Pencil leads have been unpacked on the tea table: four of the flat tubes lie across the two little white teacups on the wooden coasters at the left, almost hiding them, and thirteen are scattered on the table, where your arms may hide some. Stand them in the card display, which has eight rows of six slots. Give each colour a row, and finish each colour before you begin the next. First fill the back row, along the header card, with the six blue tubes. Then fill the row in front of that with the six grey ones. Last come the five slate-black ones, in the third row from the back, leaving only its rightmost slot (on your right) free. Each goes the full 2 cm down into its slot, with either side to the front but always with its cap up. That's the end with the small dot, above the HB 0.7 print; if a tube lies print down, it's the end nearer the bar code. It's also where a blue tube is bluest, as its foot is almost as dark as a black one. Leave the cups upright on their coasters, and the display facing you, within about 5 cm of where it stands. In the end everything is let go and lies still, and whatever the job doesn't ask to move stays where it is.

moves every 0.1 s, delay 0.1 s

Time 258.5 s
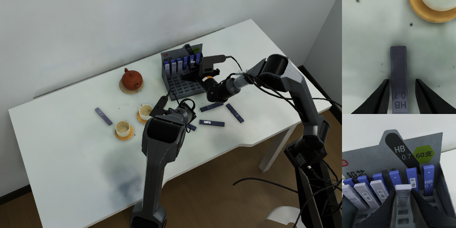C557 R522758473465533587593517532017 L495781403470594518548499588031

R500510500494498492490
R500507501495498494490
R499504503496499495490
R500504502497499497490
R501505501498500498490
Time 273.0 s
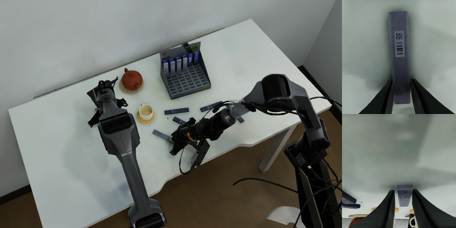C557 R502780399448580529452500412020 L440781420489598514575499566019

R501502499500500500493 L500500499500500500493
R501502499500500500493 L500500499499500500493
R501502500500500500493 L500500499499500500493
R502502500
R502501500
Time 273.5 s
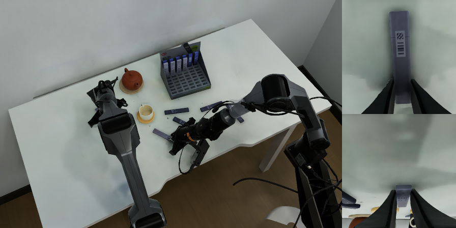C557 R501780399448580529452500412017 L440781420489598514575499566017

R501501499
R502502499
R502501500
R501501500
R501501500
R501501500
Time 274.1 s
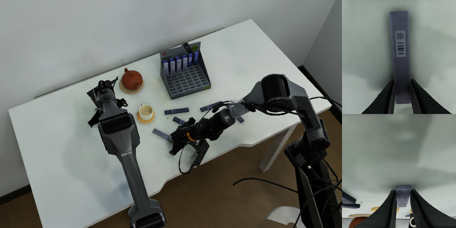C557 R501780399448580529452500412017 L440781420489598514575499566017

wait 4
R501492500
R501482500
R501477500496503501490
R499471500492506504490
R496469502488510508490
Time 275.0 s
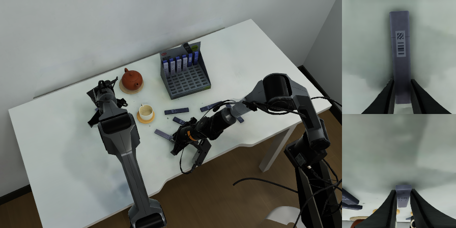C557 R504779398451583527451499413017 L440781420489598514575499566017

R494469503485513512490
R493470504483514513490
R493470503482515514490
R493469504481515514490
R493468505481515515490
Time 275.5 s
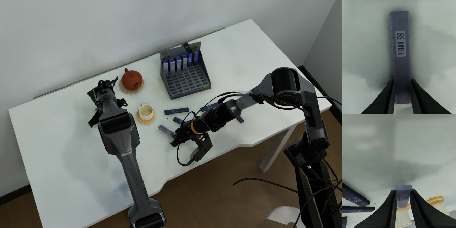C557 R505775399449584520437479425017 L440781420489598514575499566017

R493468506482515515490
R493468508482516515490
R491468509483516515490
R490468511482516516490
R489468513483516516490
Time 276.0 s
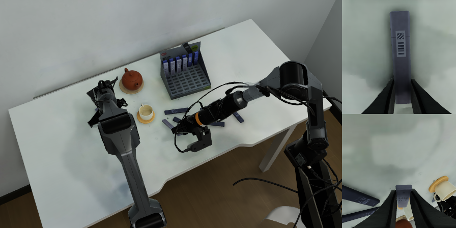C557 R506770402443581513426456449017 L439781420489598514575499566017

R488469514483516517490
R488469515483516517490
R488469516484516517490
R488469517484516517490
R488469518485516518490
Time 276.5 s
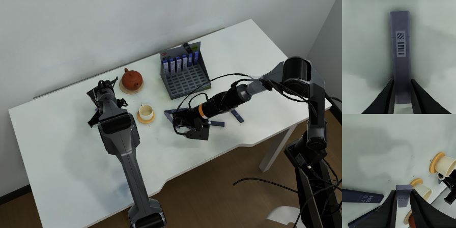C557 R506766407434575510425437478017 L439781420489598514575499566017

R488469518485516518490
R489468519485517518490
R489468520485517518490
R490469521486517519490
R491469521486517519490
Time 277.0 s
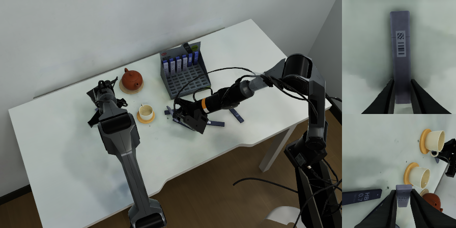C557 R505763414426567511434425510017 L439781420489598514575499566017

R492469521487517519490
R494470522486517519490
R495471523487517519490
R496472522488516518490
R496474520490514517490
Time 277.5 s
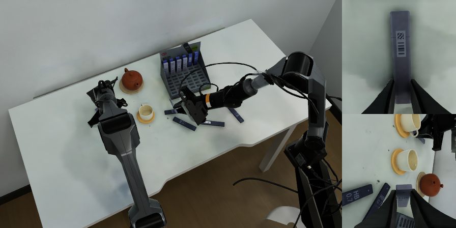C557 R505760421419556518453420538017 L439781420489598514575499566017

R496476517491512515490
R494479512495508511490
R495480510496507510490
R495481511496507510490
R496480512495507511490
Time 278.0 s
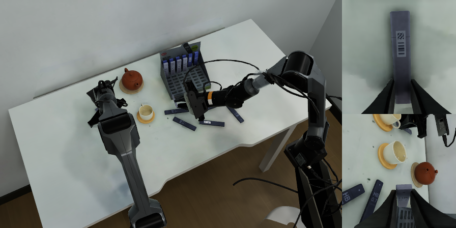C557 R506758426417550524467421552017 L439781420489598514575499566017

R496480513495508511490
R496480512496507511490
R495481509498505509490
R495482506500503507490
R494482505501501506490
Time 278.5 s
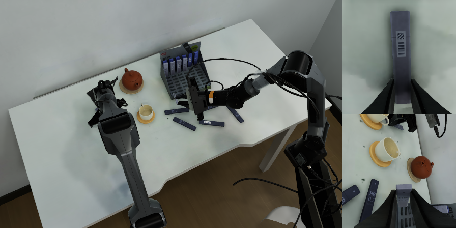C557 R507757428416547528477423559017 L439781420489598514575499566017

R494482504501501506490
R494482504501501506490
R494484504501501505490
R495486503501500504490
R496488503501500503490
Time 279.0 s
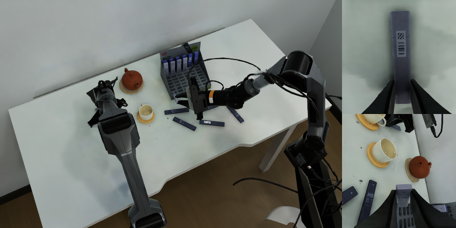C557 R506756429415545529479423560017 L439781420489598514575499566017

R497490502
R498495501
hold
hold
hold
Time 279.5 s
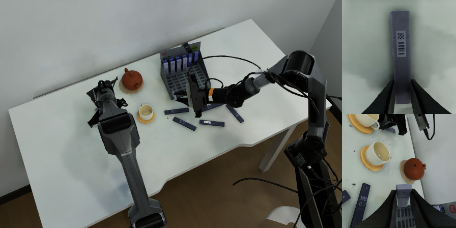C557 R505753430414543530482422560017 L439781420489598514575499566017

hold
R503499506496505504490
R506497513491510508490
R509495518488515512490
R513497521486517512490
R515499521486518512490
R516501521486517512490
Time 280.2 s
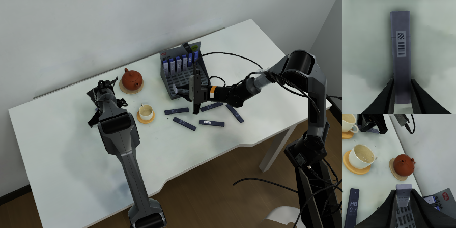C557 R507749435414534538502428569017 L439781420489598514575499566017

R516501521486517512490
R517502522486517512490
R518504522486518511490
R518505522486518511490
R519505522486517511490
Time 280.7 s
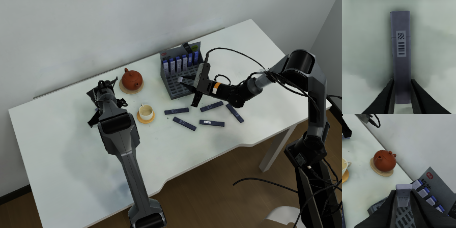C557 R512745444419526553532444576017 L439781420489598514575499566017

R520506522487517512490
R520506522487517512490
R520506522487517512490
R521507522487517512490
R520507522487518512490
